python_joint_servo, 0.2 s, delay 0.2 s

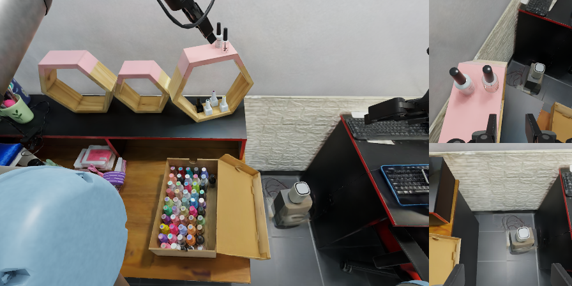R joints -73 -55 -110 -78 84 15, 379 -362 463, 49 1 -87, 0 -100 -1, 88. L joints -92 -105 -60 -88 64 57, 642 30 513, 24 -47 -85, -89 -46 0, 33. Camera 71 -2 791, 59 2 -80, 2 -100 -1
right.servo_j([-1.271, -0.959, -1.920, -1.358, 1.460, 0.263])
right.gripper.move(0.088)
left.servo_j([-1.603, -1.827, -1.054, -1.540, 1.118, 0.987])
left.gripper.move(0.033)

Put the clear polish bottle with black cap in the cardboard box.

left.servo_j([-1.637, -1.963, -0.787, -1.634, 1.140, 0.907])
